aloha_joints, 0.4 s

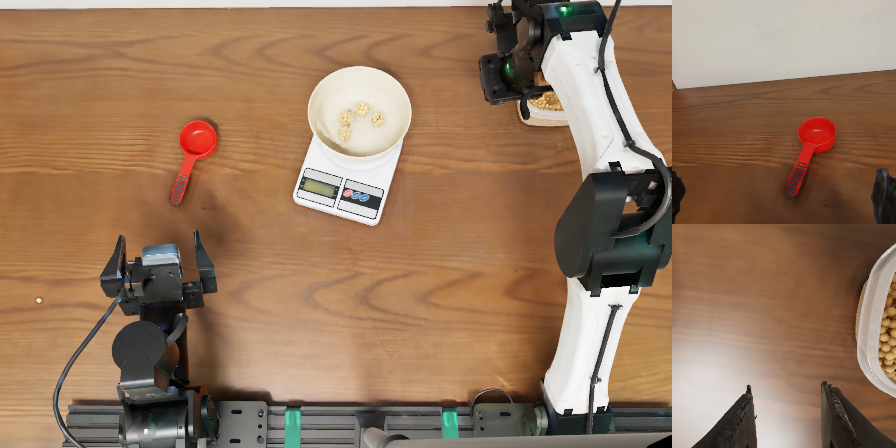R joints 4 129 119 -65 0 -4, 503 -206 132, 26 1 -96, 16 -99 3, 28. L joints 6 1 1 -8 -4 9, 238 290 177, 98 18 -13, 15 -97 -17, 90. Camera 22 43 905, 32 1 -95, 1 -100 -1
[0.105, 0.015, 0.016, -0.132, -0.069, 0.165, 1.00, 0.076, 2.254, 2.081, -1.127, 0.000, -0.075, 0.31]

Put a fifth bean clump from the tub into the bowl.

[0.105, 0.015, 0.016, -0.132, -0.069, 0.165, 1.00, -0.049, 2.234, 2.097, -1.137, 0.003, -0.145, 0.32]
